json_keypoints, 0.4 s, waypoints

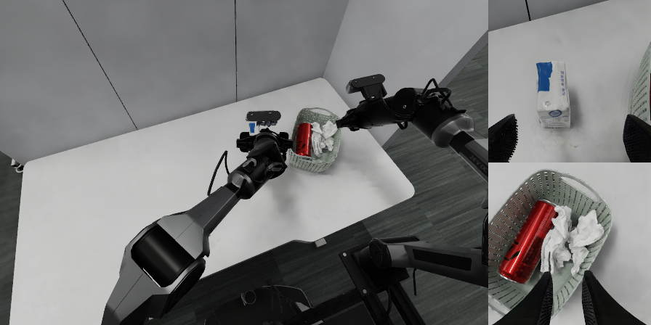R 332 -380 214, 55 -7 -83, -6 -100 4, 21. L 392 -154 162, 68 -29 -67, -38 -93 2, 79. Camera 33 39 717, 47 -17 -87, -35 -94 0
{"right": {"points": [265.9, -371.5, 313.6, 333.4, -359.3, 213.0, 330.8, -399.9, 214.6]}, "left": {"points": [310.6, -118.4, 242.8, 373.6, -199.3, 163.3, 410.7, -107.8, 161.0]}}

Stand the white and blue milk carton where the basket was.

{"right": {"points": [239.5, -356.7, 317.0, 306.7, -346.4, 216.1, 303.5, -386.9, 218.0]}, "left": {"points": [317.6, -119.9, 228.3, 382.8, -195.2, 144.8, 414.8, -100.5, 144.1]}}
